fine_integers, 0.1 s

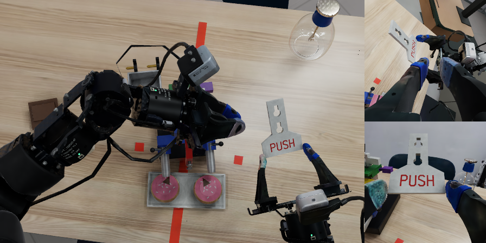R 261 -175 201, 93 35 10, 34 -94 6, 67. L 267 -83 307, 6 -93 -37, -78 -28 56, 15. Camera 60 -25 895, 32 4 -95, 12 -99 0
26137,-17453,20061,-19357,-4104,-21556,6716,26673,-8270,30683,18283,-8277,6456,1484

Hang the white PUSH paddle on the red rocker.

26166,-16602,22543,-17980,-4436,-22288,5440,26366,-9118,30365,18248,-8183,6237,1398
